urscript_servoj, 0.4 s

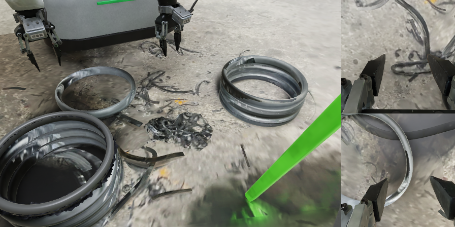R joints -15 22 -69 113 112 -28 45, 264 -280 152, 6 1 -100, 14 -99 0, 55. L joints 19 -53 66 -106 -127 -12 -72, 284 94 127, 14 5 -99, 34 -94 0, 54. Camera 946 -231 530, -65 32 -68, 43 90 2
servoj([-0.2650, 0.3803, -1.1968, 1.9642, 1.9633, -0.4833, 0.7799]) # right
rq_move(116) # right
servoj([0.3369, -0.9302, 1.1583, -1.8558, -2.2115, -0.2171, -1.2594]) # left
rq_move(118) # left

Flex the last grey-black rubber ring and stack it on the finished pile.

servoj([-0.2239, 0.5139, -1.3118, 1.7597, 1.7629, -0.5483, 0.5782]) # right
rq_move(115) # right
servoj([0.4593, -1.2246, 1.1995, -1.6946, -2.1413, -0.4013, -1.3286]) # left
rq_move(115) # left
